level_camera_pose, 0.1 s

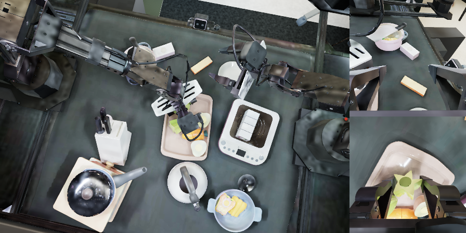R 24 733 173, 26 96 -7, 88 -20 43, 40. L 118 606 263, -78 45 44, 42 -15 90, 61. Camera 759, 0 98 18, 100 0 0
R506683293526596493588480543040 L530651316422545544542485590061

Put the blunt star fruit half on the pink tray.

R506684293525597493588480543018
